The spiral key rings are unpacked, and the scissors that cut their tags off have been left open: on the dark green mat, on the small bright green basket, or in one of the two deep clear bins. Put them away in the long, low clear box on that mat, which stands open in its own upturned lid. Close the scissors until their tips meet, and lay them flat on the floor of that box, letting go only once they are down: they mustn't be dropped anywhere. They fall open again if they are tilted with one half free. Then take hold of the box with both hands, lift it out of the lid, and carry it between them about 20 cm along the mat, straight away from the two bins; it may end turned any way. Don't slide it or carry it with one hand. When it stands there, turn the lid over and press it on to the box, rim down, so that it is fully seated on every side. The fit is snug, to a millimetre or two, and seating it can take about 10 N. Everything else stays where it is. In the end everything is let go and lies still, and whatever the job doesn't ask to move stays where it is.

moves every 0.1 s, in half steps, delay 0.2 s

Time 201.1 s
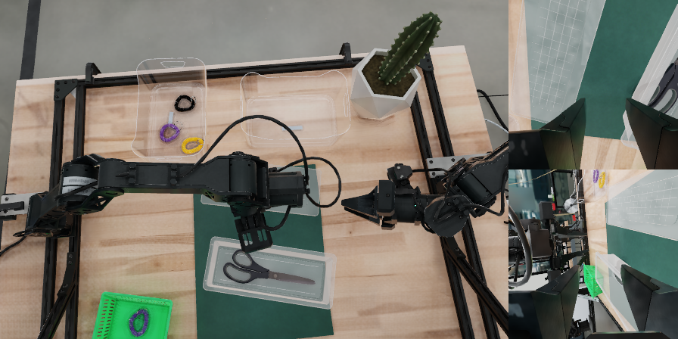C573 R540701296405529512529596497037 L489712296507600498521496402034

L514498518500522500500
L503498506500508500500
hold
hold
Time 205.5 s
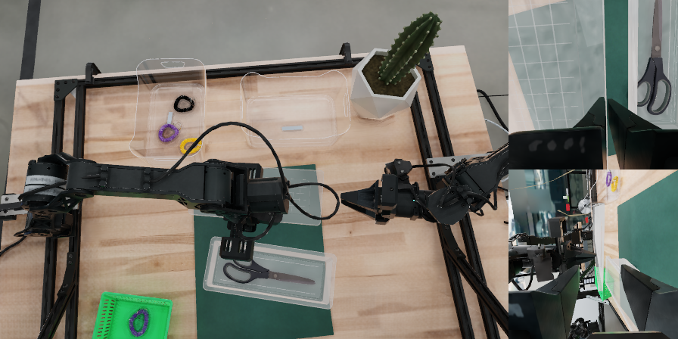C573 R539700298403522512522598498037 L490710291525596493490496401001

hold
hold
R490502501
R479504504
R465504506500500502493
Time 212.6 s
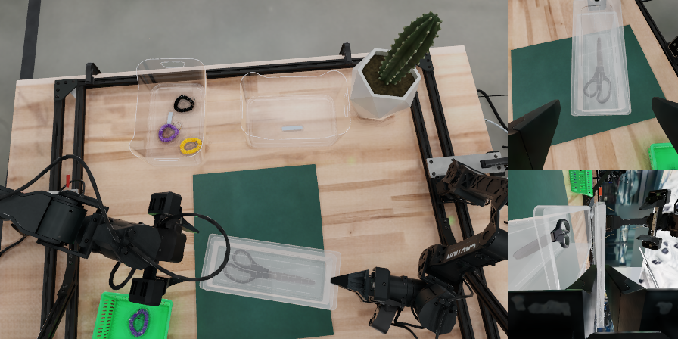C573 R535715261401510513490401504006 L463690270565575488487496401080

hold
R500500500500500498494
R498502500502498498494
hold
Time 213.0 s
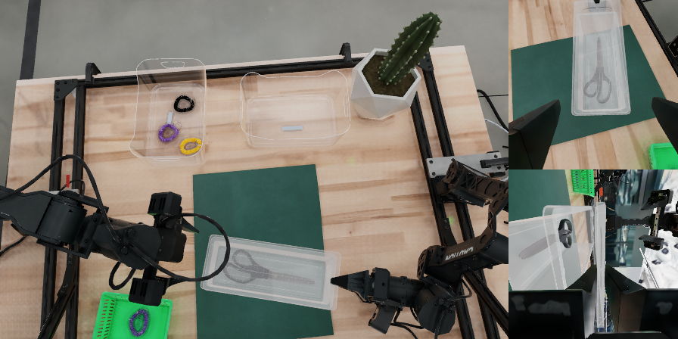C573 R535716261401510513490401503006 L463690270565575488487496401080

R498502500502496500494
hold
hold
hold
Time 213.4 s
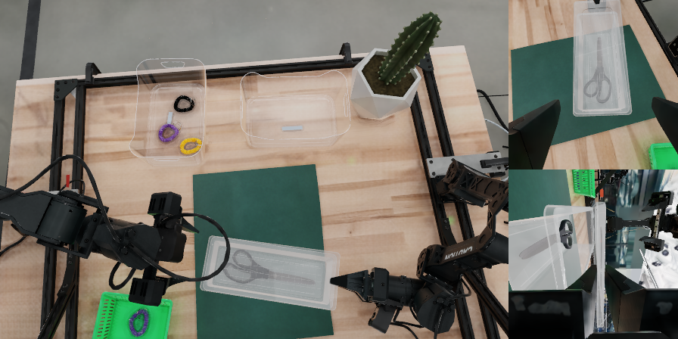C573 R535716261401510512490401503006 L463690270565575488487496401080

hold
hold
hold
hold
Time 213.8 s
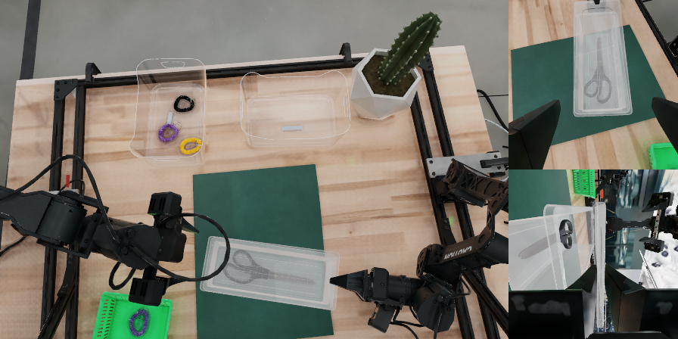C573 R535716261401510512490401502006 L463690270565575488487496401080

R500500500500500500514
R500500500500500500506
hold
hold
R504508500499500492500
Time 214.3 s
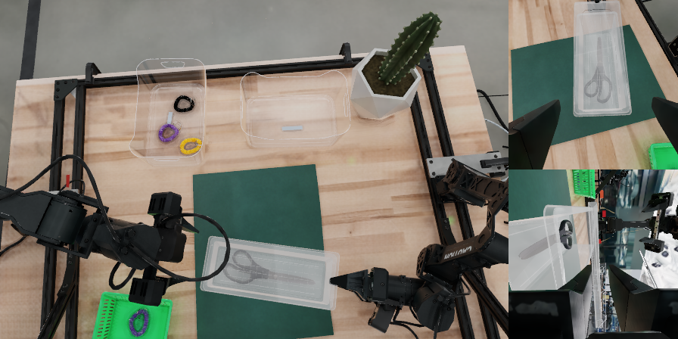C573 R535716261401510512490401503014 L463690270565575488487496401080

R506518501500500484500
R508524499500500482500 L512508497500500502500
R508520497498500484500 L525518497501502506500
R515512496499500490500 L545530493503502510495
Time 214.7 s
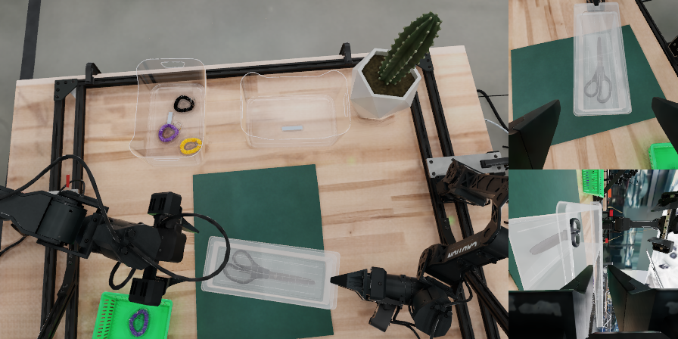C573 R535719262402517512483402502012 L463691270565575488487496401080

R521506496 L559538493503504512495
R525500495 L565540491502504514493
R527498497498500498500 L563540493502504514500
R529486495499500492513 L563540491502504514494
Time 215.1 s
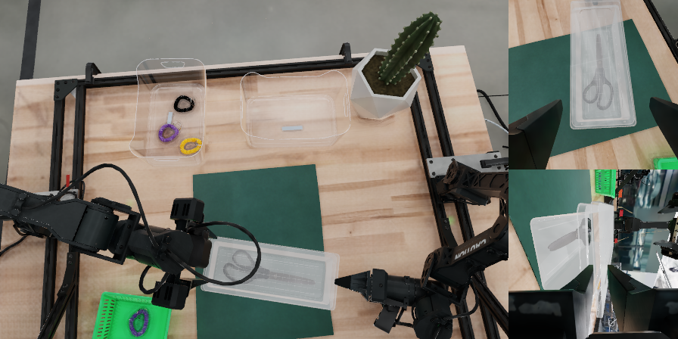C573 R539721261403523512477403502012 L473697269559580488485496401075

R529472495497500488513 L563542491502504514500
R528462497498500484526 L563540491502502514494
R528458499498500482519 L561542491502502514500
R528456497498500480528 L563542491502504514494
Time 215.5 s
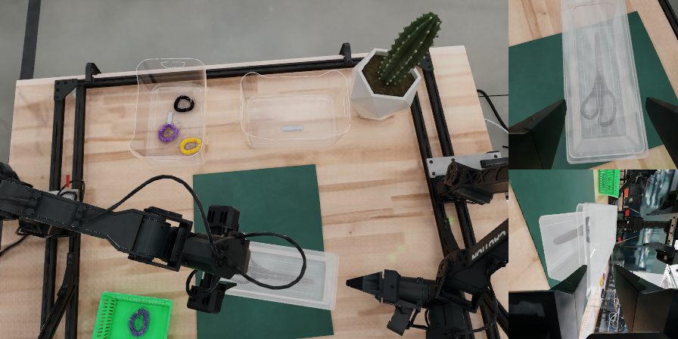C573 R544717260405529512471404503027 L485705267550586488483496402068

R531456495496500479519 L565540493502504514500
R518474498497500488511 L551532494503504512500
R506490499 L539524496503502508500
L518512498
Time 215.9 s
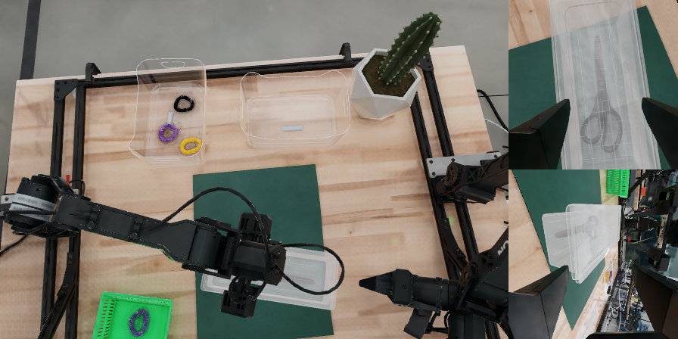C573 R550709260410542511459409505058 L497713266541591488481496402062

L506506501
hold
hold
L500522500
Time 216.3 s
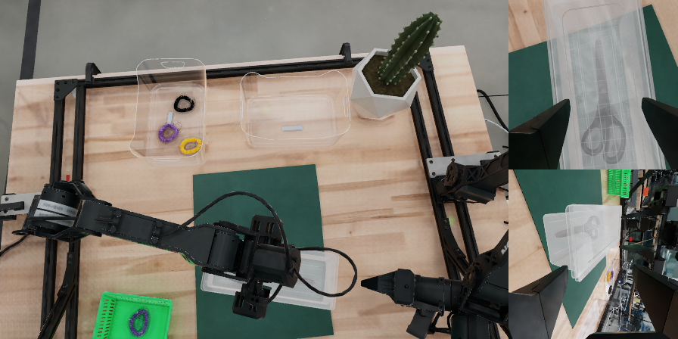C573 R550708259410543511458410505059 L501715265538592489480496402062

L500544500
L498546498
L500532498
L500520500
L500518500
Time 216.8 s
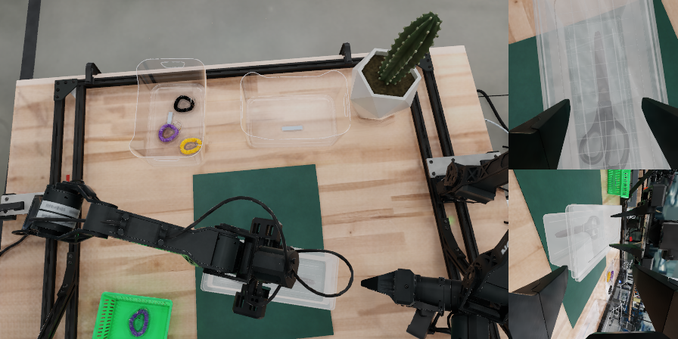C573 R550708259410543511458410505059 L501722265538592489480496402062

L498520500
L498524502
L498520502
L496512502
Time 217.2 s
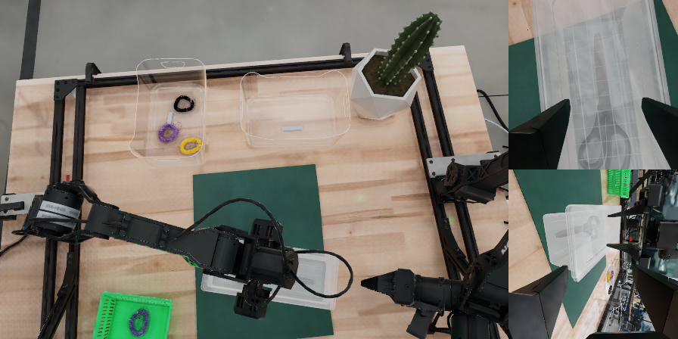C573 R550708259410543511458410505059 L501723265540591489480497402062

L496512502
L496512502
L496510502
L496510502
L496510502
L496512502
L496512502
L496512502
L496510502
L496512502
L496512502
L496510502
L494512499
L496512502
R500500500500500500509 L496496502
R500500500500500500509 L496480502
R500500500500500500518 L486458502
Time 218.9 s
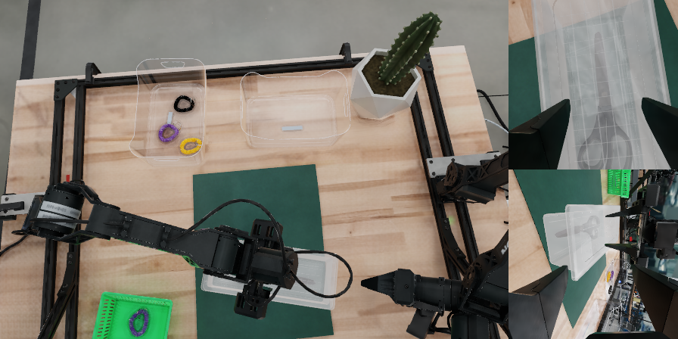C573 R550708259410543511458410505060 L502724265540591489480497402062

R500498500500500500514 L479438504498498498500
R500500500500500500508 L449432508497494490508
L420440511496492483508
L404446511496492483512
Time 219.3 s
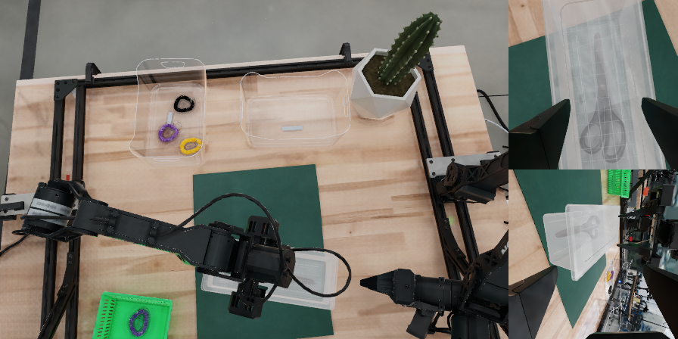C573 R550708260410543511458410505079 L497715266540591489481496402063

L406446513498492484508
L424456512498494486509
L443468510497494490505
L471484507498496496500
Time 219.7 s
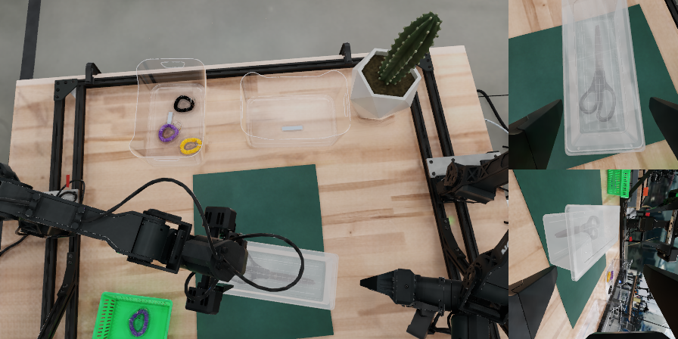C573 R550708259410543511458409505079 L480704268550586489485496401076

L492494503
hold
hold
hold
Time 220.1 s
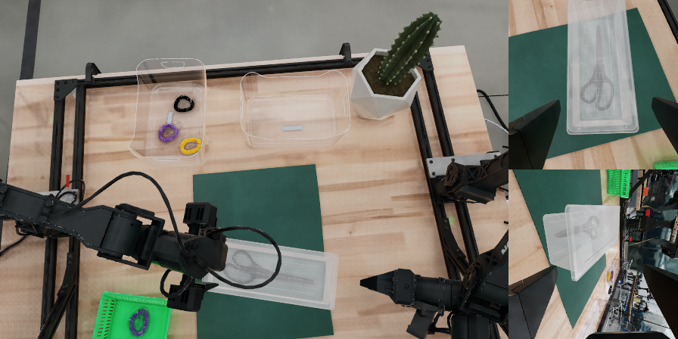C573 R550708259410543511458409505079 L475700268553584489488495401080

hold
hold
hold
hold
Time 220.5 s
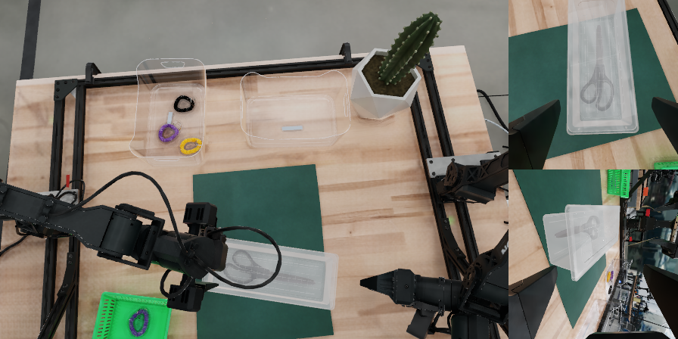C573 R550708259410543511458409505079 L475700268553584489488495401080

hold
hold
hold
hold
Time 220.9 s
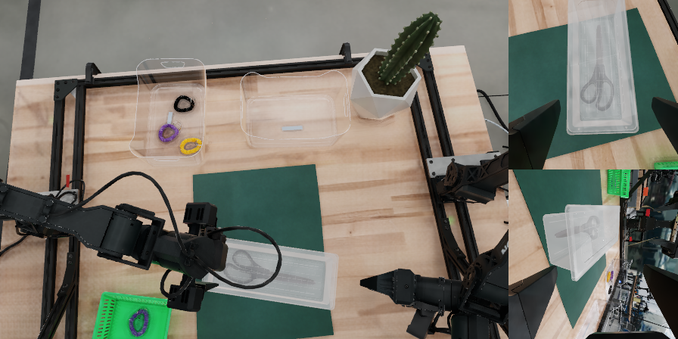C573 R550708259410543511458409505079 L475701268553584489488495401080

hold
hold
hold
hold
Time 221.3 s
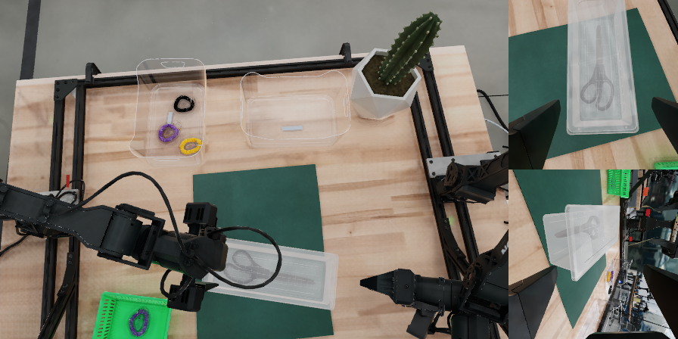C573 R550708259410543511458409505079 L475701268553584489488495401080

done
